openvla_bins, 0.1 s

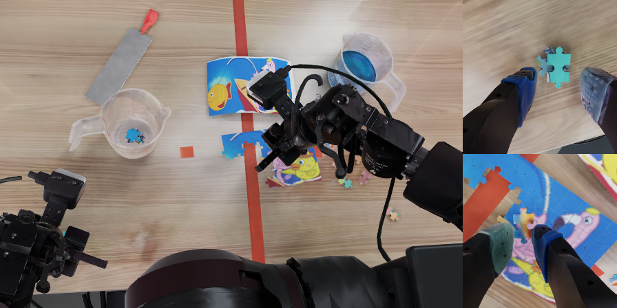R 69 -20 888, -32 15 94, 69 -64 34, 12. L -250 126 808, -10 12 99, 94 34 5, 28. Camera 853, 17 -32 -93

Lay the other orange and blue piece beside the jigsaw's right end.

135 128 128 130 125 124 25 128 128 128 128 128 128 76
